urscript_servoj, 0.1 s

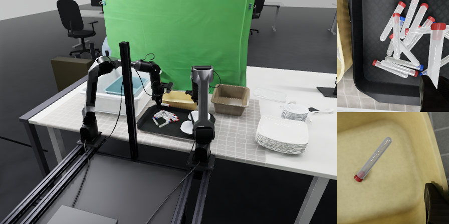R joints 15 115 -81 -8 40 32, 446 -192 57, 33 -1 -94, -19 -98 -6, 8. L joints -51 106 -85 2 64 40, 265 0 121, 11 -9 -99, -99 0 -11, 10. Camera -906 -398 774, 83 24 -50, 28 -96 0
servoj([0.2644, 2.0139, -1.4068, -0.1387, 0.7016, 0.5668]) # right
rq_move(235) # right
servoj([-0.8861, 1.8476, -1.4764, 0.0410, 1.1207, 0.7003]) # left
rq_move(229) # left

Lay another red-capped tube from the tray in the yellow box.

rq_move(250) # right
servoj([-0.8783, 1.8539, -1.4866, 0.0385, 1.1295, 0.7032]) # left
rq_move(245) # left
